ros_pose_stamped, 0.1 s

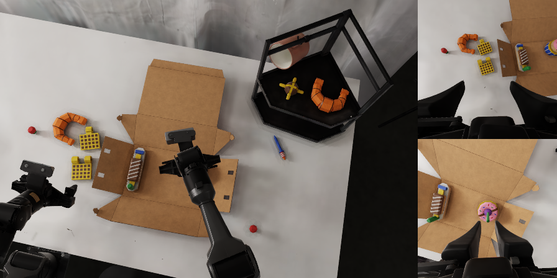R 357 -59 131, 16 7 -98, 40 -92 0, 30. L 222 282 162, 50 -3 -87, -7 -100 0, 97. Camera 122 -165 1272, 27 6 -96, 21 -98 0
right_pose: {position: {x: 0.3566, y: -0.0592, z: 0.1307}, orientation: {x: -0.975, y: -0.205, z: -0.085, w: 0.020}}
right_gripper: {position: 0.0301}
left_pose: {position: {x: 0.2221, y: 0.2820, z: 0.1621}, orientation: {x: 0.966, y: -0.035, z: 0.257, w: 0.008}}
left_gripper: {position: 0.0970}

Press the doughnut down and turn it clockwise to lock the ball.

right_pose: {position: {x: 0.3598, y: -0.0602, z: 0.1326}, orientation: {x: -0.976, y: -0.200, z: -0.088, w: 0.020}}
right_gripper: {position: 0.0300}
left_pose: {position: {x: 0.2220, y: 0.2821, z: 0.1620}, orientation: {x: 0.966, y: -0.036, z: 0.257, w: 0.007}}
left_gripper: {position: 0.0973}
